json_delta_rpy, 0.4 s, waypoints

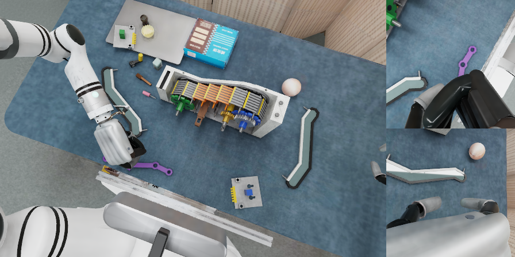R 349 -408 218, 43 40 -81, 88 -1 47, 28, tips 3 98 122, -8 124 146, -14 81 85, -30 80 74, -46 82 66. L 178 171 138, 10 -21 -97, -89 -45 1, 20, tips 7 98 119, 27 117 143, 22 86 74, 40 82 70, 57 84 62. Camera 138 -5 751, 24 8 -97, 33 -94 1

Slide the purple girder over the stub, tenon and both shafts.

{"right": {"position": {"x": 0.1, "y": 0.1, "z": 0.2}, "grip": 0.34, "thumb": {"thumb_x": 0.0, "thumb_y": 0.3, "thumb_z": -0.5}, "index": {"index_x": 0.0, "index_y": -0.3, "index_z": -0.1}, "little": {"little_x": -0.1, "little_y": 0.0, "little_z": 0.2}}, "left": {"position": {"x": -48.8, "y": 71.5, "z": -91.6}, "rotation": {"roll": 8.6, "pitch": 3.5, "yaw": -21.7}, "thumb": {"thumb_x": -0.2, "thumb_y": 0.5, "thumb_z": -0.9}, "index": {"index_x": 0.0, "index_y": -0.2, "index_z": -0.1}, "little": {"little_x": 0.0, "little_y": 0.0, "little_z": 0.1}}}
